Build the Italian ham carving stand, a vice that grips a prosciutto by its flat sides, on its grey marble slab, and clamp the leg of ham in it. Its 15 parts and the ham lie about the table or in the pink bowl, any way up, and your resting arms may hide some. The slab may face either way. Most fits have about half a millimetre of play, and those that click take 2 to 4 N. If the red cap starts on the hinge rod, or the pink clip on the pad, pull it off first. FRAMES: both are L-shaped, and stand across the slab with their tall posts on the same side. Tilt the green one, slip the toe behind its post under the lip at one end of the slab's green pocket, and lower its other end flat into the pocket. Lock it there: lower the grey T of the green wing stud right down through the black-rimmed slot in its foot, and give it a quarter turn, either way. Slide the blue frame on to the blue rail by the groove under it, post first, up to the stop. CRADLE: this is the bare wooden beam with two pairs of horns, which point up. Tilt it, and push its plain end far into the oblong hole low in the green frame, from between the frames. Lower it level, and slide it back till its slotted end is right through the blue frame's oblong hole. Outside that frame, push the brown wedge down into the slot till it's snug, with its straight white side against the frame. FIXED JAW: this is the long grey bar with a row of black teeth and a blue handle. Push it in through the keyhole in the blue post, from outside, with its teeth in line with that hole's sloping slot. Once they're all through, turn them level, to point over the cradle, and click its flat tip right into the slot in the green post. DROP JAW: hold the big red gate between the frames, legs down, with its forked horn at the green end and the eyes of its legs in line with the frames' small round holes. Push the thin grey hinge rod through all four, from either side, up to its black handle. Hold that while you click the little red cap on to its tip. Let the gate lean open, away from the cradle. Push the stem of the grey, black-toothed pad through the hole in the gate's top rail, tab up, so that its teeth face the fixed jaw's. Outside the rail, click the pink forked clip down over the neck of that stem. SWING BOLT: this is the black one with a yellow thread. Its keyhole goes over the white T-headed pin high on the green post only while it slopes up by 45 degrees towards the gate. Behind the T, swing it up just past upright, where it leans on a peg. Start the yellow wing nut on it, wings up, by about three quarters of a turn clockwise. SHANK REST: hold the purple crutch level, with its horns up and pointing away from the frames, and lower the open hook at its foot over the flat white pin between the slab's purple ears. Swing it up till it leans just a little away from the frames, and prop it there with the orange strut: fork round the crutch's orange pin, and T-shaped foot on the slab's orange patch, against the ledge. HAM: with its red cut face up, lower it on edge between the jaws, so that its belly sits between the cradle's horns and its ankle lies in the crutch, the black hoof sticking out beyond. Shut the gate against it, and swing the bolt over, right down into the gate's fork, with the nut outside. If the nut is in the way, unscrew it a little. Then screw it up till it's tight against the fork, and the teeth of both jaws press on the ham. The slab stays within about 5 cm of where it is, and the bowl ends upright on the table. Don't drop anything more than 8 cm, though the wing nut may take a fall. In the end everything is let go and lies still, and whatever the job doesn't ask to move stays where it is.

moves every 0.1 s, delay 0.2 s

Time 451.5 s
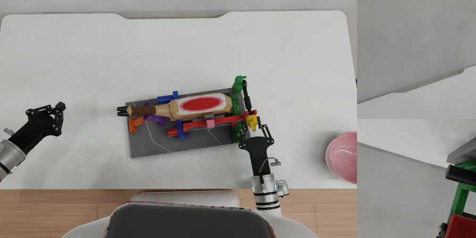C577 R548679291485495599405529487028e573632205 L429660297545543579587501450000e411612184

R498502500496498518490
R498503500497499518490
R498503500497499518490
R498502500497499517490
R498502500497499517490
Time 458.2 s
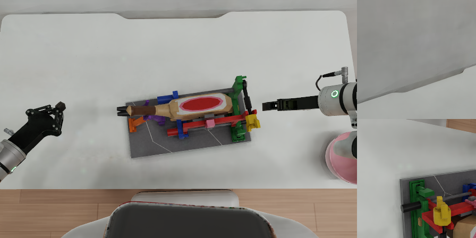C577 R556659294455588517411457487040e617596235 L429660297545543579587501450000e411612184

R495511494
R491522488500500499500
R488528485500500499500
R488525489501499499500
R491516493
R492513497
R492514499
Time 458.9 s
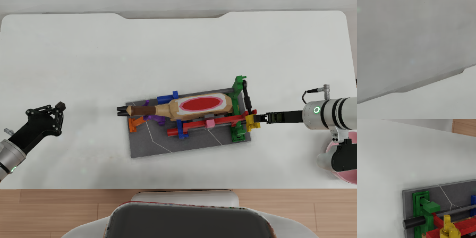C577 R552669289458589517410460486040e616601231 L429660297545543579587501450000e411612184

R492514498
R494511499
R496508500501501500500
R496507501
R496507501
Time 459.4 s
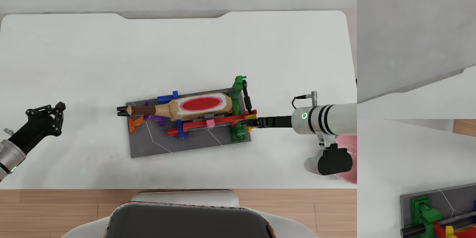C577 R549675288458589517410460486040e613605230 L429660297545543579587501450000e411612184

R496505501
R497505501
R496506502
R496505502
R498503501
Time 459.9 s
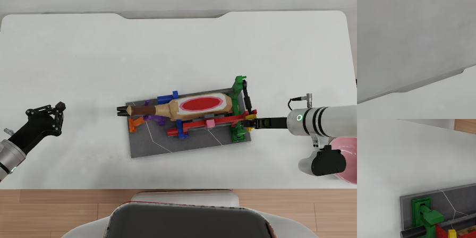C577 R548678288458589518409460486040e612606230 L429660297545543579587501450000e411612184

R498500502
hold
hold
R499500501500500500460
R499500500500500500460
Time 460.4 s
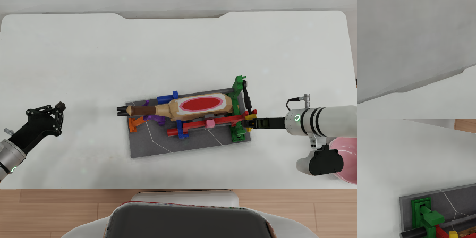C577 R547679289458589518409460486040e612607230 L429660297545543579587501450000e411612184

R499500500500500500472
R500500500500500500473
R500500500500500500473
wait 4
R500501500500499507490
R499501500499499514490
R499501500498502518490
R500501500498502518490
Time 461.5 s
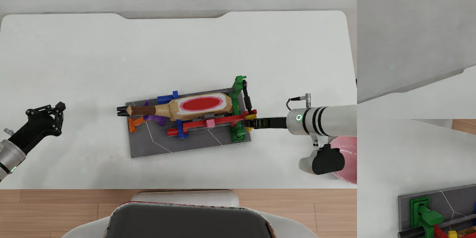C577 R547679289452586517412455484028e612608229 L429660297545543579587501450000e411612184

R499502500497502518490
R499502500497502518490
R499503500497502518490
R500503500497502517490
R500503500497501517490
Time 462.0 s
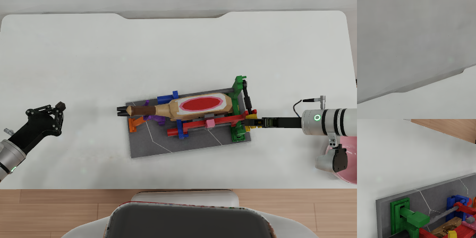C577 R547678289428567515431429485029e609611226 L429660297545543579587501450000e411612184

R500504500498500517490
R501504500498501509490
R502504500498502502490
R503504500
R503504500
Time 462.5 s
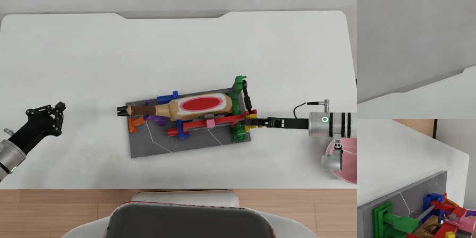C577 R546678289413548514451414487030e604615233 L429660297545543579587501450000e411612184

R503504500
R503504500
R502504500
R502504500
R503504500
R503504500
R503504500
R503504500
R503504500
R503504500499500499514
R502504500499500499512
R503504500500501498509
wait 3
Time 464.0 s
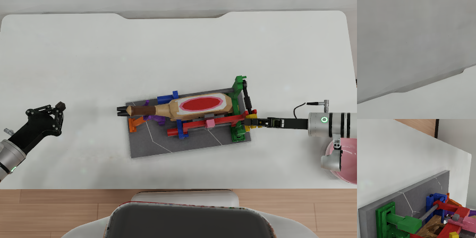C577 R546679289414549514450415487040e604615233 L429660297545543579587501450000e411612184

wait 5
R513493498
R526485496
R534481495
R531482495
R519487497
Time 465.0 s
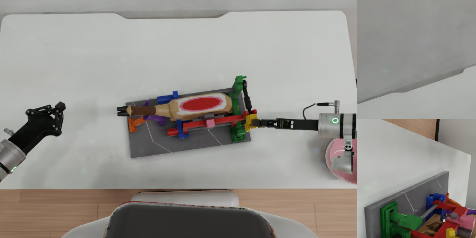C577 R553676288414549514449415488041e606613232 L429660297545543579587501450000e411612184

R507481500
R500472501
R500467501
R500468499
R500480499
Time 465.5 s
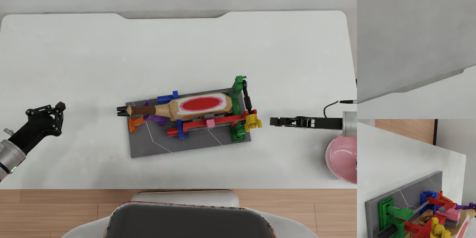C577 R559666287414549514449415489041e611608230 L429660297545543579587501450000e411612184

R500492500
hold
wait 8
R500501505499500495500
R501503511499500489500
R501504514501499486500
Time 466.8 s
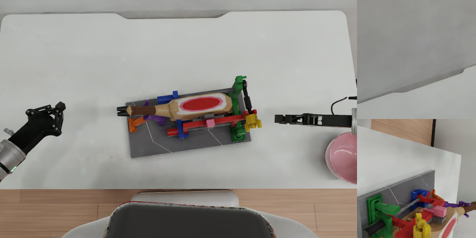C577 R559660287415550514448415489041e614605227 L429660297545543579587501450000e411612184

R501504511501500488500
R501503509500500491500
R501502505500499495500
R501502505501499494500
R501503506500500493500
